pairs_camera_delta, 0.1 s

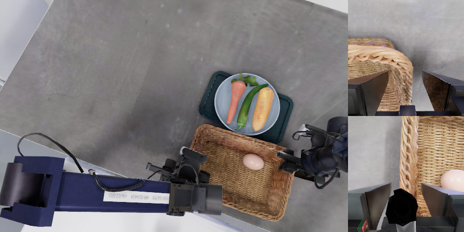R 319 153 707, -22 38 90, -94 -33 -9, 45. L 35 147 713, 13 -15 98, -95 -30 8, 45. Camera 776, -1 -24 -97

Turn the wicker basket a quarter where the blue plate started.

R: position x=+0 y=+0 z=+0 rotation rx=+0.0 ry=+0.2 rz=+0.0 grip=+1 | L: position x=-1 y=-2 z=-2 rotation rx=+0.4 ry=-0.1 rz=+0.0 grip=+1
